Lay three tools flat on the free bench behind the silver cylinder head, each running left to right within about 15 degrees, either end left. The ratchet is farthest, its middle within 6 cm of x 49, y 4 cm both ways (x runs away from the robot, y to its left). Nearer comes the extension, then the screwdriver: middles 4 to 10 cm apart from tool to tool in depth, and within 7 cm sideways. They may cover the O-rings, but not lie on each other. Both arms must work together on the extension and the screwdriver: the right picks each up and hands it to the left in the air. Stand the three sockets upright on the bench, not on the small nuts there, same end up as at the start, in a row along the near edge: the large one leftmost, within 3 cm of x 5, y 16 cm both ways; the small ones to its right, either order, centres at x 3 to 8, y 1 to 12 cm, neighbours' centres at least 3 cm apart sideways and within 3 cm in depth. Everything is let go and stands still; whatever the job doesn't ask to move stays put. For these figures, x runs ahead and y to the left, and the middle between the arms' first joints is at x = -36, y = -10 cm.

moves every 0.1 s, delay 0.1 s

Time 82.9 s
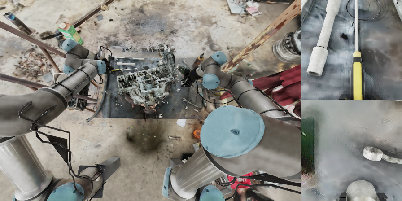C572 R563694347466594500498499400038 L428696375548588505512500401033

R485440466500520500490 L500459500
R483438452500524500490 L499454499500500500540
R482439443501526500490 L498451497500500500540
R480441437501527500490 L497450496500500500540
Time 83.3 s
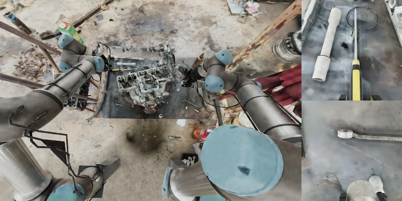C572 R560681340466594505483499402038 L428687374548588505512500401033

R477444434501528500490 L496449495500500500540
R473445434501528500490 L495449494500500500540
R469447434500528500490 L495449494500500500532
R464447435500528500490 L494449493500500500518
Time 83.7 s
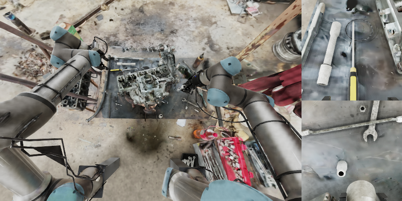C572 R555667324469594513460500408038 L427676373548588505512499401071

R460448437500528500490 L494449493501500500515
R456448439500528500490 L494449493501500500510
R452449442500528500490 L494449492
R448449445501528500490 L494449492
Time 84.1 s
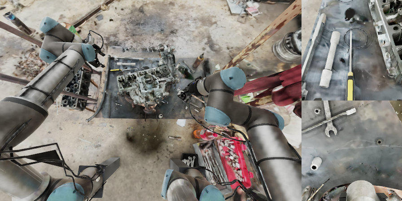C572 R545654309473594520440500420038 L426664372548588505512500401087

R445449448501528500490 L493449492
R458461461501521500490 L495460494
R455461464500522500490 L495460494
R453460465500522500490 L495460494
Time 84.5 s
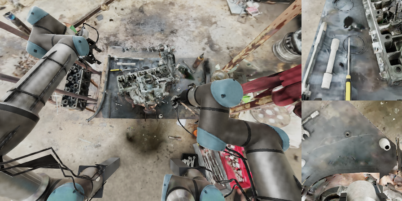C572 R533643297478594526424500435038 L424653370548588505512500401087

R446456465500524500490 L494456493
R440451465501526500490 L494453492
R435449466501527500490 L493451491
R449460475501521501490 L495462493
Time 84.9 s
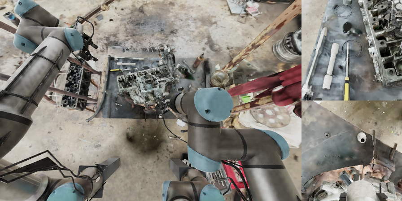C572 R521634289484594529413500451038 L423644368548588505512500401087

R448459476501521501490 L495461493
R450462479501520501490 L495464494
R449462480501520500490 L495463494
R454467484501518500490 L496467494
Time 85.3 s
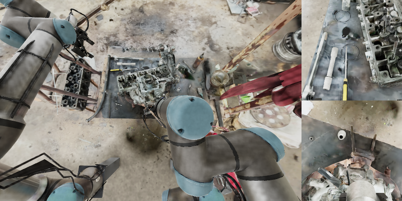C572 R508624283489594532405500468038 L422635367548588505512500401087

R460471487501515500490 L496471495
R471478490501511500490 L497478496
R479484493500508500490 L498484497
R487490495500505500490 L499489498
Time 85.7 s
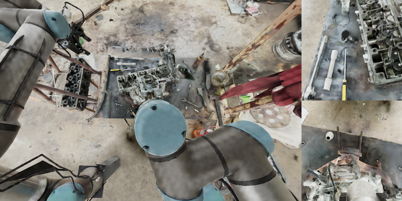C572 R499617280494594533402500481038 L421628366548588505512500401087

R492493497 L499493499
R496496499 L499495499
R497497499 L499497500
R498497500 L500498500
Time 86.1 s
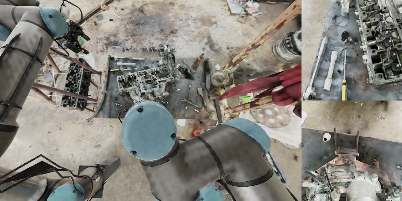C572 R496616279495594533401500484038 L421626365548588506512500401087

R499498500
R499498500
hold
hold
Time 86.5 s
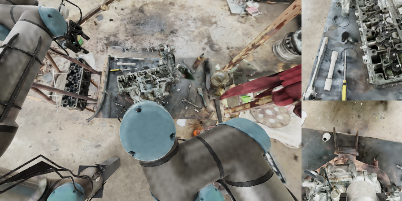C572 R496615279495594533401500484038 L421626365548588506512500401087

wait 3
R496503503
R484512512
R465526525
R442545537
R418567545
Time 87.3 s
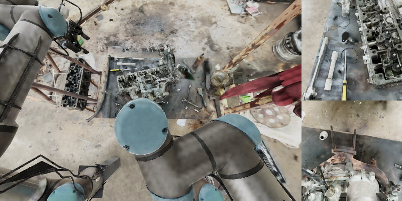C572 R492618282495594533401500484038 L421626365548588506512500401087

R397590547
R415576535
R404593529
R430570517
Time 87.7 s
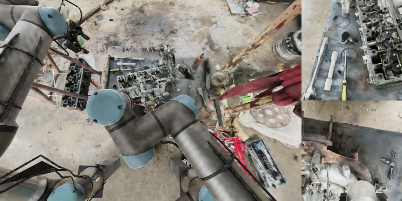C572 R472635292495594533401500484038 L421626365548588506512500401087

R418589512
R409607503
R426589500
R422601492
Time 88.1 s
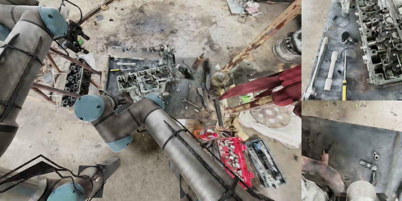C572 R452656296495594533401500484038 L421626365548588506512500401087

R427602485
R433600481
R447583482
R465558486
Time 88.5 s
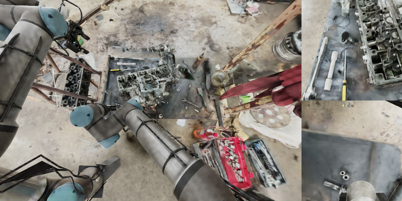C572 R434680293495594533401500484038 L421626365548588506512500401087

R480535491
R490518495
R495509498
R498504499
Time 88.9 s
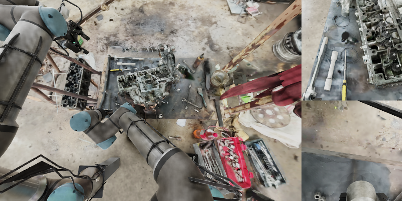C572 R428691291495594533401500484038 L421626365548588506512500401087

R499502500
hold
hold
hold
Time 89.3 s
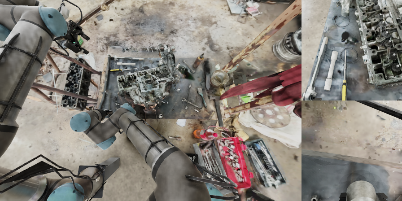C572 R427692290495594534401500484038 L421626365548588506512500401087

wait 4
R501503500
R500507500
R500510500
R500513499
R500514499
R500512499
R500509499500500500514
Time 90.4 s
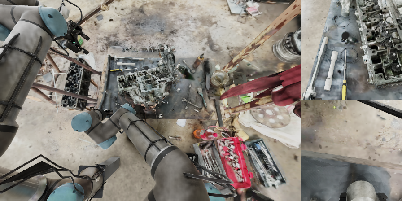C572 R427694291495594534401500484038 L421626365548588506512500401087

R500506499500500500514
R500505499500500500514
R500504499500500500514
R500497499500500500514
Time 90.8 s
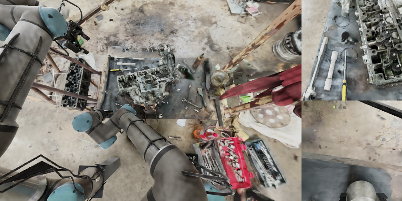C572 R427695291495594534401500484044 L421626365548588506512500401087

R501490499
R502474498
R502459498
R516448490
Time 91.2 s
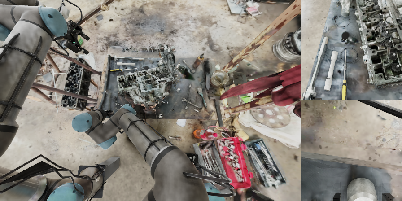C572 R427693290495594534401500484051 L421626365548588506512500401087

R530442483
R545442475500500500489
R556444469500500500489
R562447466500500500489
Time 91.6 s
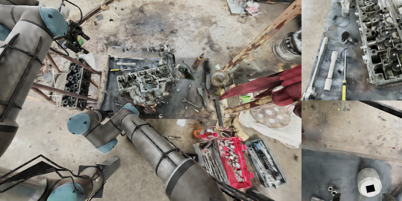C572 R433680287495594534401500484051 L421626365548588506512500401087

R566448464
R568450463500500500495
R552462471
R552463471
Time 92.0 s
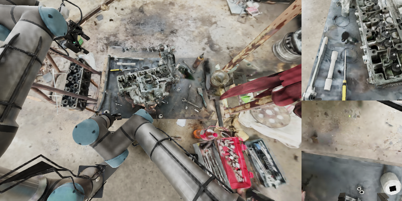C572 R448668279495594534401500484040 L421626365548588506512500401087

R553462471500499500500
R559458468500498500500
R563455466501490501500
R566453464503483501500
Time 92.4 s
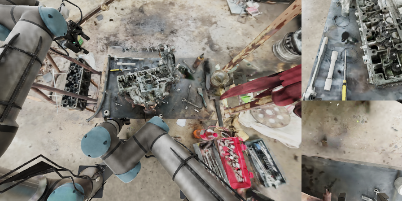C572 R461658272495594534401500484040 L421626365548588506512500401087

R567452463504477501500
R568452463505473502500
R568452463506471502500
R567453463506470503500
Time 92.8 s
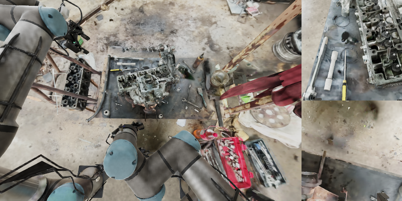C572 R478646264488593535406500467040 L421626365548588506512500401087

R567453462506469503500
R567453462506469503500
R566453462506469504500
R566453461506469504500
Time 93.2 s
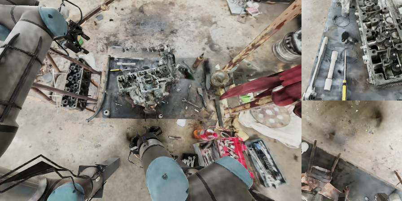C572 R494634255477591534417500444040 L421626365548588506512500401087

R565452461505469505500
R562454462505471505500
R547462470505477505500
R542464472505479505500
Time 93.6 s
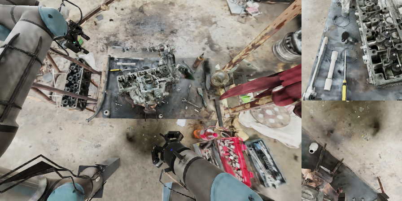C572 R511624247466589530434499425040 L421626365548588506512500401087

R540464473504479505500
R534468477504482505500
R530471480503484504500
R522476484503487504500
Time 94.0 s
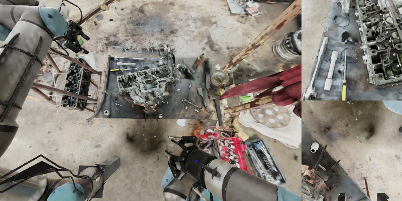C572 R522617241459588525447499415040 L421626365548588506512500401087

R515481488503490503500
R508487492502494503500
R503492496502497502500
R501496498
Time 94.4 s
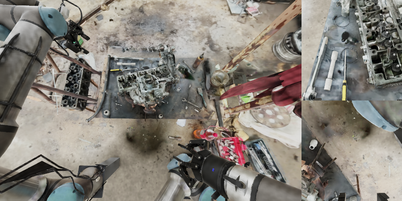C572 R526612238454586523454500411040 L421626365548588506512500401087

R500498499
hold
hold
hold
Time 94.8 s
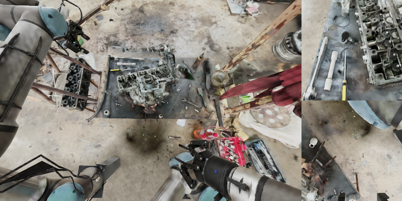C572 R527611237453585524455500411040 L421626365548588506512500401087

R501500501
R506501505500499499500
R513504511500498500500
R521508520
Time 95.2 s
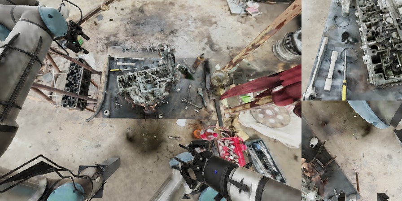C572 R527611237454585524455501411040 L421626365548588506512500401087

R529514530500496501500
R534520539500495501500
R538528548500494501500
R537536555500494501500
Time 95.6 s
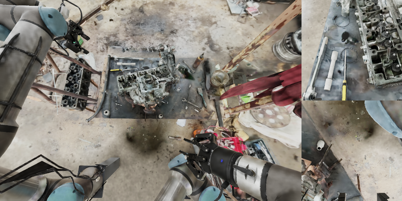C572 R533614244453585523458501409040 L421626365548588506512500401087

R534545561500493501500
R529554565500493501500
R521563567500492502500
R511572567500491502500
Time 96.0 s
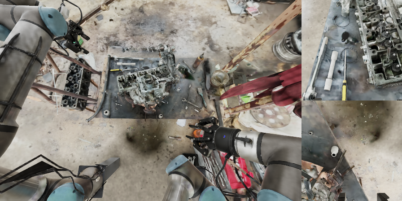C572 R542623258451585520463501407040 L421626365548588506512500401087

R501579564500491502500
R490584560500491502500
R480587553500491502500
R471588544500491502500
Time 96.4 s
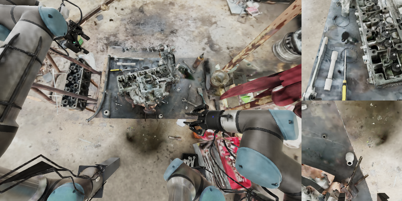C572 R545641273449584517470501405040 L421626365548588506512500401087

R464587535500491502500
R459584526500492503500
R456578517500492503500
R456571509500493503500
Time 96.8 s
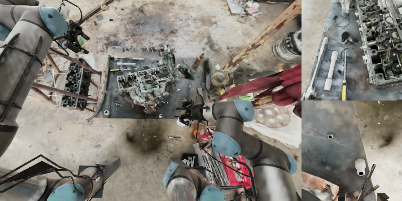C572 R538661283446583513477500403040 L421626365548588506512500401087

R458563503500494502500
R462553499500495502500
R468543496500496501500
R476531495500497501500
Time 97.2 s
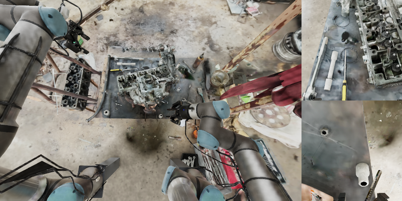C572 R528677285444582510482500402040 L421626365548588506512500401087

R483520496
R489512497
R493507498
R495504498
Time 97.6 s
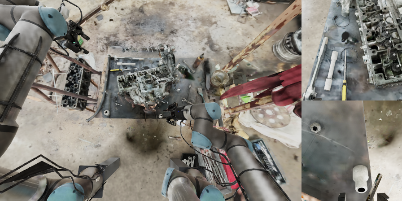C572 R524682285444582510484501401040 L421626365548588506512500401087

R496503498
R497502498
R498501499
hold
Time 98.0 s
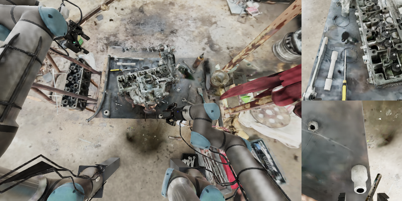C572 R523683284443582509484500401040 L421626365548588506512500401087

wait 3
R500503500
R499506501
R497512501
R496517501
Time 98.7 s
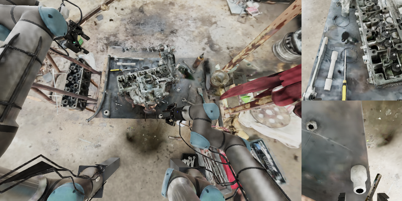C572 R523684284443582509484500401040 L421626365548588506512500401087

R495520501
R494521501
R493522501
R493522501
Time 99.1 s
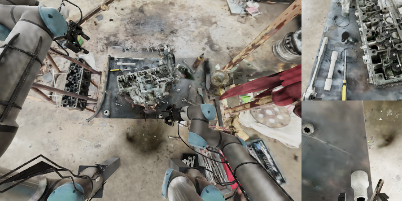C572 R522688284443582509484500401040 L421626365548588506512500401087

R494519501
R495516501
R496512500
R498509500
